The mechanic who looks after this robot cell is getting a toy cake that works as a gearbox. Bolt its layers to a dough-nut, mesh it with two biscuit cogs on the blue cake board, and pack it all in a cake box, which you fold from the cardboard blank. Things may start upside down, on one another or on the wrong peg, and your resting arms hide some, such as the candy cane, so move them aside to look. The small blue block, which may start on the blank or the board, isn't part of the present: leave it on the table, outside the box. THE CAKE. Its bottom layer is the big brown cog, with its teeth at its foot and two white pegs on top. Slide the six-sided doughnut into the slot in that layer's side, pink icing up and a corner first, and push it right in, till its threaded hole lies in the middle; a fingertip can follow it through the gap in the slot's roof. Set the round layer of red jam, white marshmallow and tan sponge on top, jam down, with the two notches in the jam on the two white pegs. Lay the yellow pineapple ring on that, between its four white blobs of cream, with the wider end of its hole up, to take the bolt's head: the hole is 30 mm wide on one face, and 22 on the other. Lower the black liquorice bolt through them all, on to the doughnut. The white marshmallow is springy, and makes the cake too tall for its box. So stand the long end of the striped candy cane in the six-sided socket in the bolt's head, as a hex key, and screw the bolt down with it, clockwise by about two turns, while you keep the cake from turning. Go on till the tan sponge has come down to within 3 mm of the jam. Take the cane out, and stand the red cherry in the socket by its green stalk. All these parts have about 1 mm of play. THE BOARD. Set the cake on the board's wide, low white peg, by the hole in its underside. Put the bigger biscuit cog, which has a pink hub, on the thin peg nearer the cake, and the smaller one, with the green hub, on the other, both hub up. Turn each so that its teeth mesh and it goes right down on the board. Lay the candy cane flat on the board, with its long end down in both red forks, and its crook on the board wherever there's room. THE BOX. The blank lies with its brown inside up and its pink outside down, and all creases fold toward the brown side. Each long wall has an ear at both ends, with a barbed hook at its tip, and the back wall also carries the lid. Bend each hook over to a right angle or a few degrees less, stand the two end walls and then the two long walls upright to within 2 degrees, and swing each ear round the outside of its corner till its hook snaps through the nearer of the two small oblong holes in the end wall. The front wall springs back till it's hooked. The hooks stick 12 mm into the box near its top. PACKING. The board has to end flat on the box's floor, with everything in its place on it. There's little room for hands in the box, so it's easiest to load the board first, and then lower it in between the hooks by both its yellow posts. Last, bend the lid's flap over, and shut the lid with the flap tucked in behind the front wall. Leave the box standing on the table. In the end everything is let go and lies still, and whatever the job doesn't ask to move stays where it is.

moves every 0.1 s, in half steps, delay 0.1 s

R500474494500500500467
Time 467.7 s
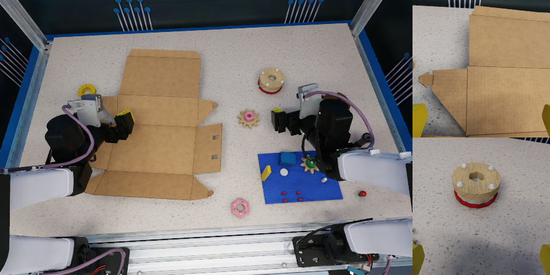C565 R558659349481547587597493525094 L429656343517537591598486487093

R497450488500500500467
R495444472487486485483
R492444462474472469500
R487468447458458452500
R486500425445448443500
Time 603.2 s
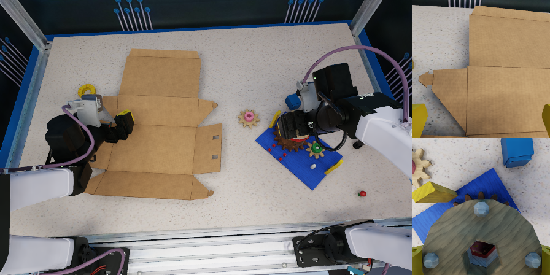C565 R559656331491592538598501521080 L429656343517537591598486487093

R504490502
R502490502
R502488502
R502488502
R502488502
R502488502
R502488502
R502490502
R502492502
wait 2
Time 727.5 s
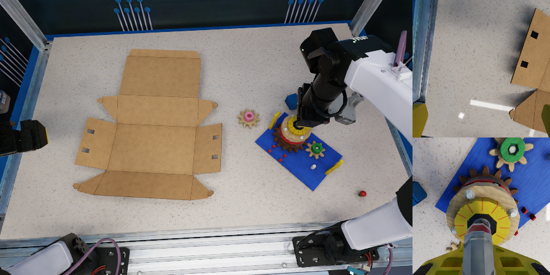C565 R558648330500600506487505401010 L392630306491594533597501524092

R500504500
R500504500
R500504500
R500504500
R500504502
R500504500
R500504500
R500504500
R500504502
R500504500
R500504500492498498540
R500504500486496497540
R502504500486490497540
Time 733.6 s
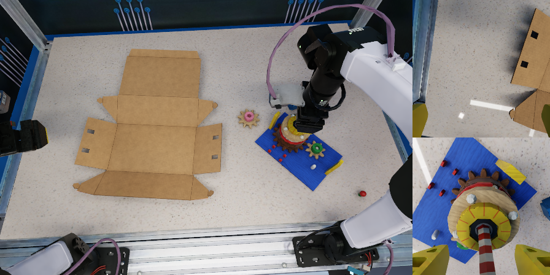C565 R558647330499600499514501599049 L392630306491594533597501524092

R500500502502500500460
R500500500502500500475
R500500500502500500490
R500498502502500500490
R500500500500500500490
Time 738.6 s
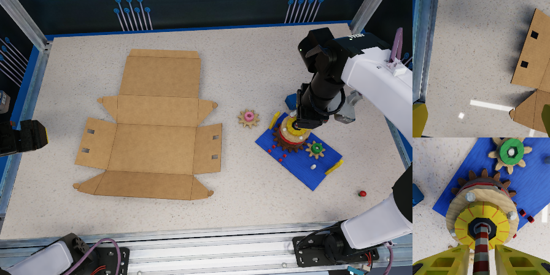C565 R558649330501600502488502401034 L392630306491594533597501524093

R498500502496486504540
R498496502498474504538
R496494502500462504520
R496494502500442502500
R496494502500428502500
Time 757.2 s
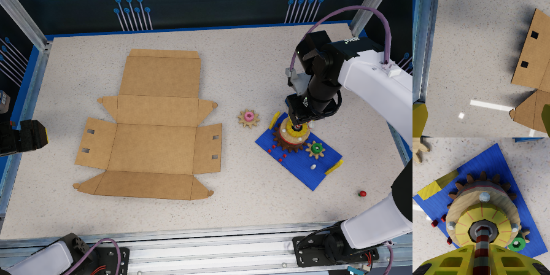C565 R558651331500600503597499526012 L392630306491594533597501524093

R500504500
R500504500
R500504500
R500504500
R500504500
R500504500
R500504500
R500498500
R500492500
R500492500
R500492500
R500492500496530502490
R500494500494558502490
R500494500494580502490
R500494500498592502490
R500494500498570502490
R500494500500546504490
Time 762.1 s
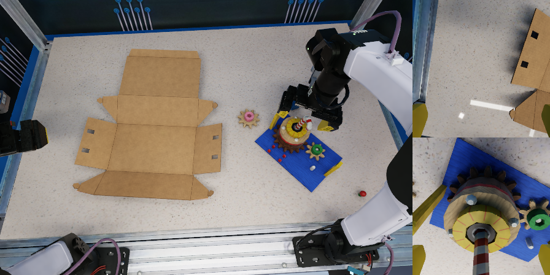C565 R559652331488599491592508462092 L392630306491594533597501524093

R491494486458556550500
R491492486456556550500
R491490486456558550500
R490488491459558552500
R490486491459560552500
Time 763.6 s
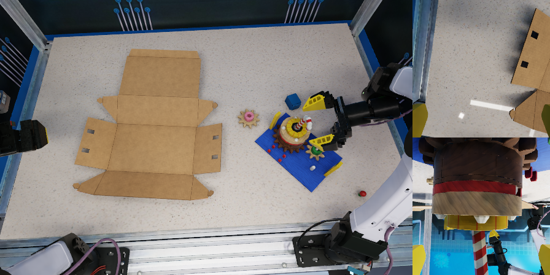C565 R562652329411546498503503400092 L392630306491594533597501524093

R496496504495508510500
R498498502494508508500
R498498502494506508500
R498498500494506508500
R496498500494520508460
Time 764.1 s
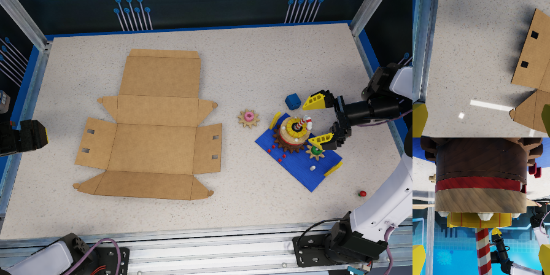C565 R562652330411545500502502400092 L392630306491594533597501524093

R494498502494534508460
R494494502496546506466
R499480514504552504487
R499476524508550504493
R495484528508544504500
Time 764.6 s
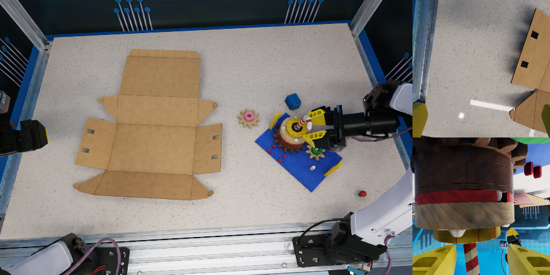C565 R560654327412545514483497401041 L392630306491594533597501524093

R491490528506530506500
R489492525506518506500
R485490523508510508500
R479490513508506508500
R478486507508502506500
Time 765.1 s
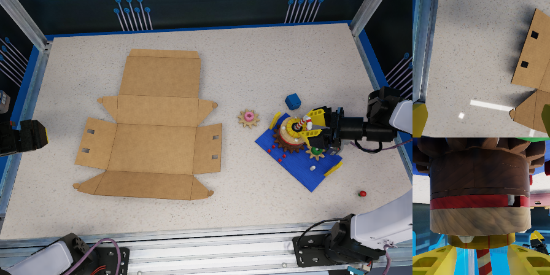C565 R560655330416546528467497406041 L392630306491594533597501524093

R484486507508502506500
R488486505506500504500
R488486503508500504500
R488486501508498504500
R490486501508498504500
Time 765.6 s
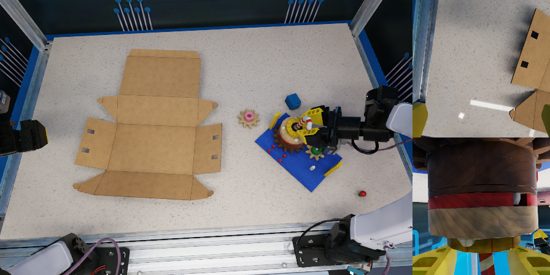C565 R558655330416545530465497406041 L392630306491594533597501524093

R490486499508498504500
R492488498508498504500
R490488499508498504500
R488480499510496505500
R484474499512496505500
R484476499512496505500
R486476499512496505500
R492484498508498506500
R496492498504500504500
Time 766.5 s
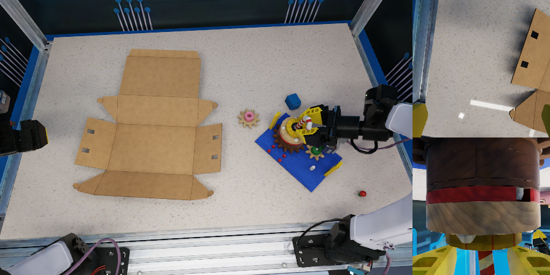C565 R558655331416545529466498406041 L392630306491594533597501524093

R496492498504500504500
R496492498504500504500
R496492498504500504500
R496492498504500504500
R496492498504500504500
R496490500506500504500
R496490502506500504500
R498490502
R498490502
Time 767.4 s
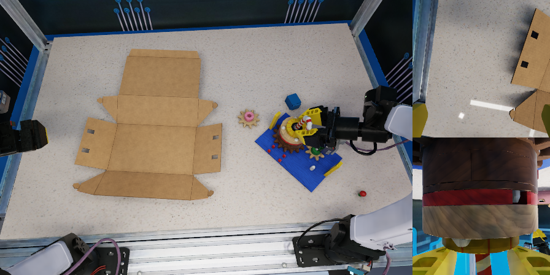C565 R557655330415544530466499406041 L392630306491594533597501524093

R498490500
R498490500
R498492500
R498492500
R498492500
R498490500
R498492500
R498492500
R500494502
R500494502
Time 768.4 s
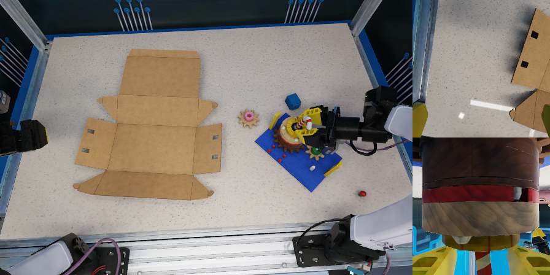C565 R557654330415543530466499406041 L392630306491594533597501524093

R500494500
R498494500
R498494500
R498494500
R500494502
R500494500
R500494500
R498494500
R498494500
R498494500
R500494500
R498494500
R498494502
R498494500
R500494500
R500494500
R498494500
R498494500
R498494500
R500494500
R500494500
R498494500
R498494500
R498494500
R500494500
R500494500
R498494500
R498494500
R498494500
R500494500
R500494500
R498494500
R498494500
R498494500
R500494500
R500494500
R498494500502498500494
R498494500502498500494
R498494500502498500488
R500494500502498500488
R500494500502500500488
R500494500500500500488
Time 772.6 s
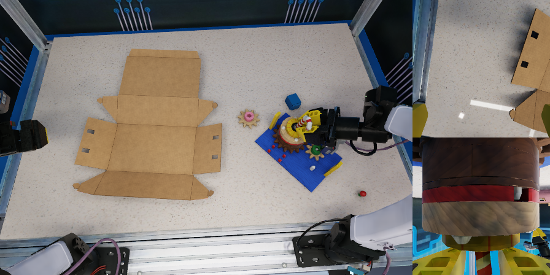C565 R557654330415543530466499406024 L392630306491594533597501524093

R498494500502498500488
R500494500502498500490
R500494500502498500493
R500494500500500500494
R498494500500500500495
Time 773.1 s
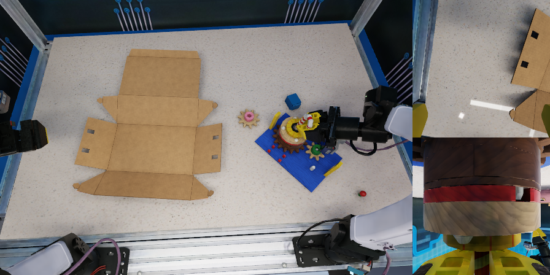C565 R557654330415543530466499406011 L392630306491594533597501524093

R498494500500498500495
R500494500502498500504
R500494500
R500494500
R500494500
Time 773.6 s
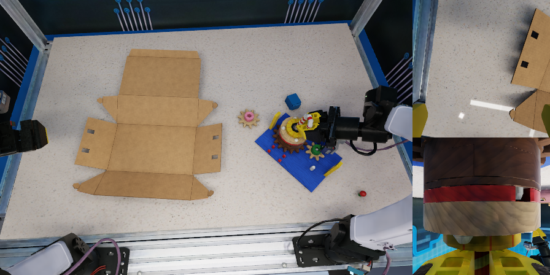C565 R557654330415543530466499406010 L392630306491594533597501524093

R498494500
R498494500
R500494500
R500494500
R500490500
R498486500
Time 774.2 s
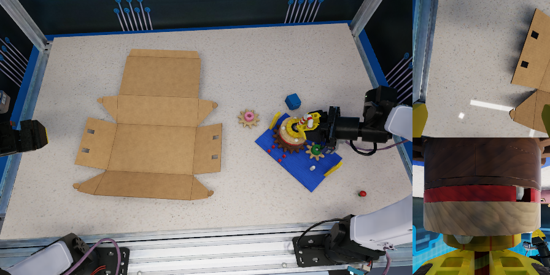C565 R557654330415543530466500406010 L392630306491594533597501524093

R498474500
R500462500
R500452500
R498450500
R494456494506492494500
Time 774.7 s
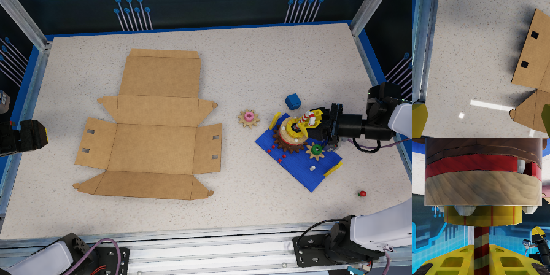C565 R557650330415543530467501406010 L392630306491594533597501524093

R490462491511484485500
R487474489526466469500
R489488487540450454500
R491504482547440442500
R495516478549436435500
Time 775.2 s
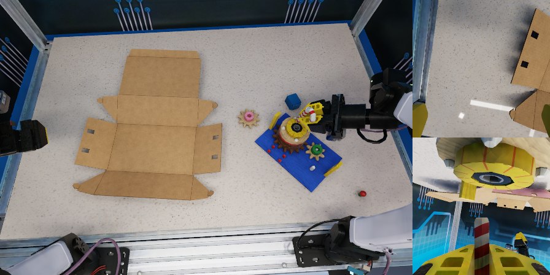C565 R555643330416547526479515403010 L392630306491594533597501524093

R497524474551434433500
R499524476553434431500
R503522482556434429500
R505518488558434429500
R508518492560434429500
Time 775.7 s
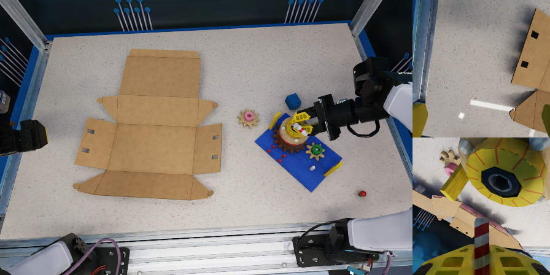C565 R551646326431571512532546417010 L392630306491594533597501524093

R512522497562434429500
R512526501562434429500
R514530503560434429500
R514532507558432427500
R515528513558432427500
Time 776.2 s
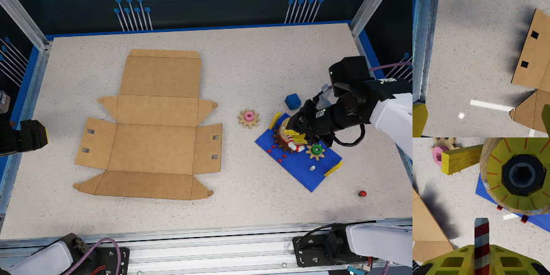C565 R548649320454588514578547459010 L392630306491594533597501524093

R515526517558430427500
R517522521558432427500
R515520525560432429500
R515516527562432429500
R514510531562432429500
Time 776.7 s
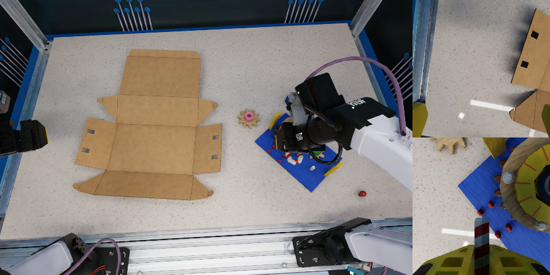C565 R546655316477595522597522507010 L392630306491594533597501524093

R512504535565432431500
R510500540565432433500
R510496540567432433500
R506494542559446443500
R502492542552460455500
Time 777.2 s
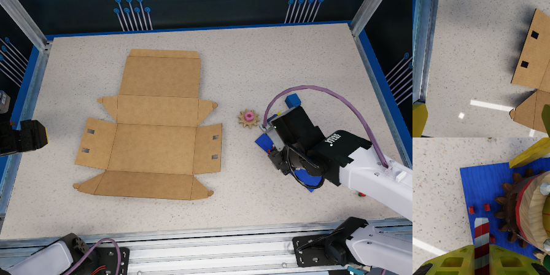C565 R546662313497590543578475558010 L392630306491594533597501524093

R500492544541480472500
R500494540533492484500
R500496538528500491500
R502500534524502493500
R502498530520504495500
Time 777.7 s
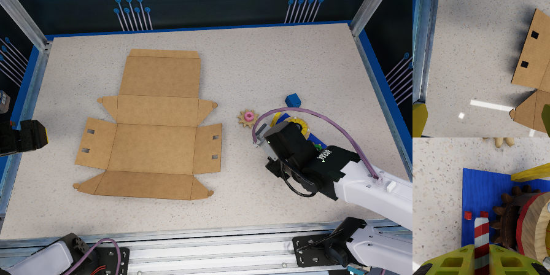C565 R545664315500584554564459565010 L392630306491594533597501524093

R501496528518504495500
R501492526518504495500
R503492526516506495500
R505492524516506493500
R505492524514506493500
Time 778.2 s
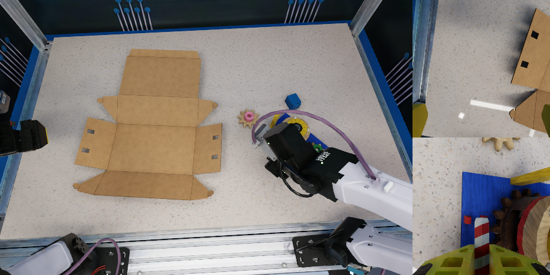C565 R545665315499583555564458564010 L392630306491594533597501524093

R505492524514506493500
R505492524514506493500
R503490524516506495500
R503490524516506495500
R503490524516506495500
R505490524516506495500
R505490524516506495500
R505492520512504495500
R505494518512504493500
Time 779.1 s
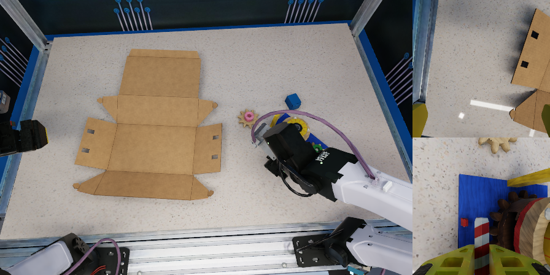C565 R545664316500582557564457563011 L392630306491594533597501524093

R505494516510504494500
R505496516510504495500
R505494516510504495500
R505494516510504495500
R505494516510504495500
R505494516510504495500
R505494516510504495500
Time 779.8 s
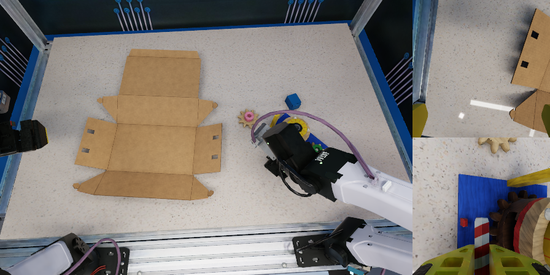C565 R545665316500582557564456563011 L392630306491594533597501524093

R503494514510504495500
R503496510506502498500
R500498506
hold
hold
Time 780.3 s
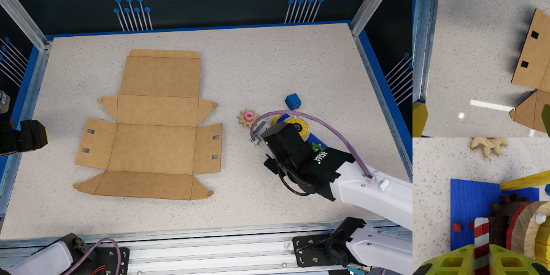C565 R545664318502580560564453561011 L392630306491594533597501524093

hold
R502508504
R500514504502500500500
R500522504
R500522506504500502500
R496520508
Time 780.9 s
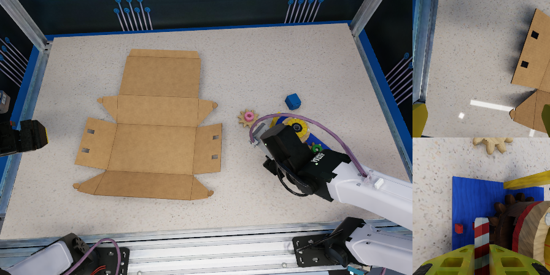C565 R545667318502580560563452561011 L392630306491594533597501524093

R497518510506500504500
R495516512506500504500
R495516512506500504500
R495508510
R497502510
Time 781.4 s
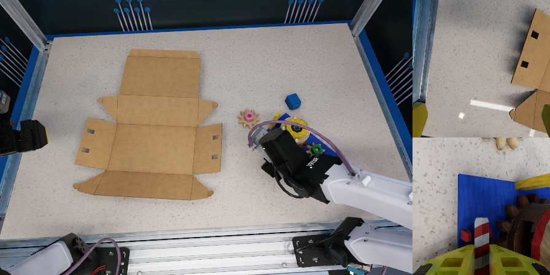C565 R545671319502579561563452561011 L392630306491594533597501524093

R498496508
R498496506
R498496506
R498496506
R498496506
R498496506
R498496506
R498496506
R498496506
R498496506
R498496506
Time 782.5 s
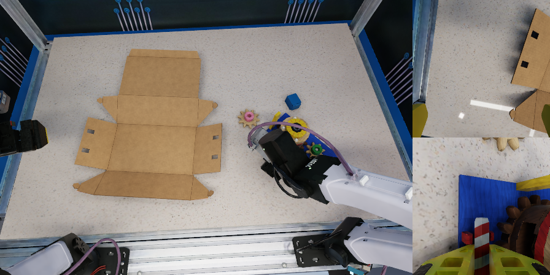C565 R545672319501579562563452561011 L392630306491594533597501524093

R498498504
R498498502
R498498504
R498498502
R498498502
R498498502
R498498502
R498498502
R498498502
R498498502
hold
R502498500504498504500
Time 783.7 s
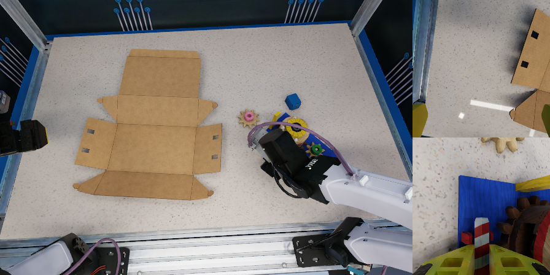C565 R545672319501578562563452560011 L392630306491594533597501524093

R508498496506498508500
R508498496506498508500
R504492498504500506500
R500492500
R500496498
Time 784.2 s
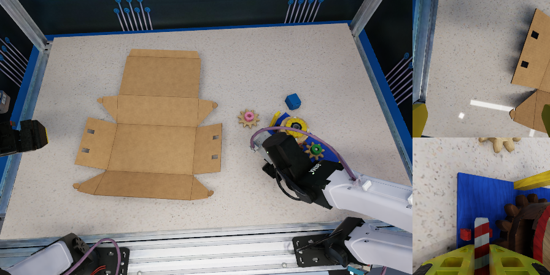C565 R545672319499576565564451559011 L392630306491594533597501524093

R502496496
R502496496
R502498496
R502498496
R502498496
R502498496
R502498496
R504498496
R502498496
R502498496
R502498496
R504498496
R502498496
R504498496
R504500496
R504502494
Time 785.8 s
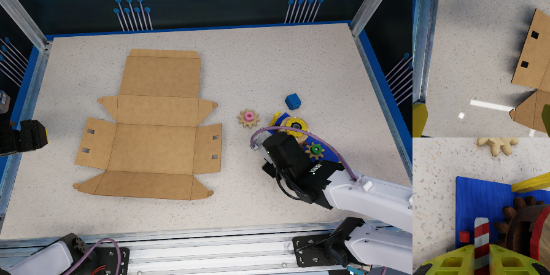C565 R545671319498575566565451558011 L392630306491594533597501524093

R504502494
R504502494
R504502494
R504502494
R504502494
R504506494
R504506494
R504508494
R506510494
R506512496
R504512496
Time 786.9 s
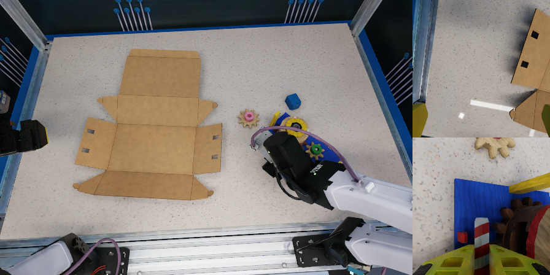C565 R545671320498575566565451558011 L392630306491594533597501524093

R502510496
R500508496
R500508496
R500508496
R500508496
R500508496
R500508496
R502508496
R502506498
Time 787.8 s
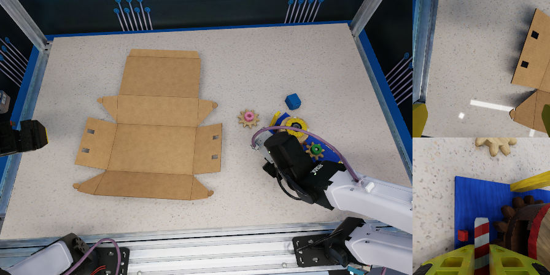C565 R545671319497575566565451558011 L392630306491594533597501524093

R502506498
R502506498
R502506498
R502506498
R502506498
R502506498
R502506498
R502504498
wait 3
R502508500
R502514500
R500514500
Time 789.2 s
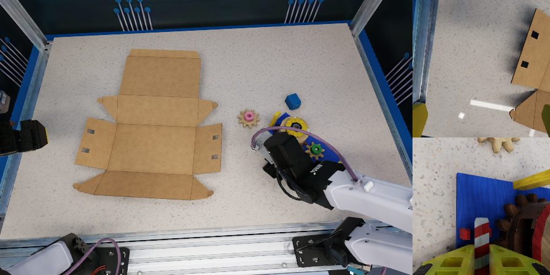C565 R545672319498576565565452559011 L392630306491594533597501524093

R500508500
R502506498
R504506498
R504506498
R504506498
R504506498
R504506498
R504506498
R504506498500500500514
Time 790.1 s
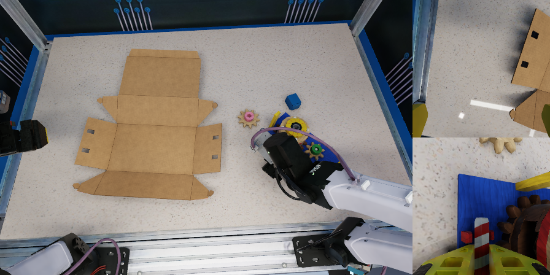C565 R545673319497576565565452559011 L392630306491594533597501524093

R504506498500500500509
R502508496498500500505
R501512490
R501510490
R502510492
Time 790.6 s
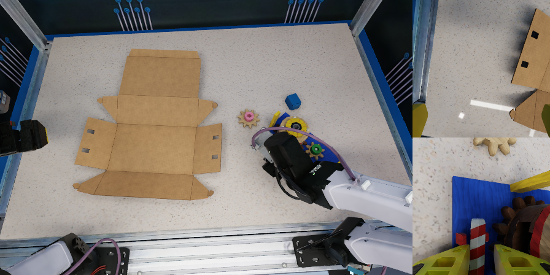C565 R545672320498575567565451557020 L392630306491594533597501524093

R502510492
R502510492
R502510492
R502510492
R502510492
R502510492
R502510492
R502510492
R502510492
R499506490
R499502488
R497500486
R495498486
R495496484
R495492484
R491484484
R489478485
R487462485
R485448489
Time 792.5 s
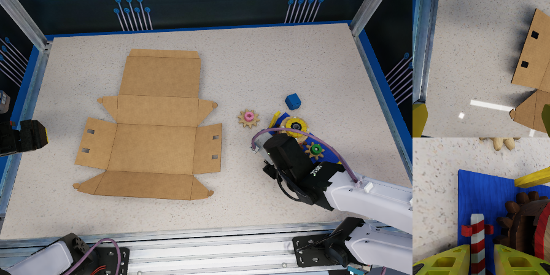C565 R545672318498576564564451559019 L392630306491594533597501524093

R484420495
R484398503506502504500
R494372504506502504500
R504358500
R548376490492524502500
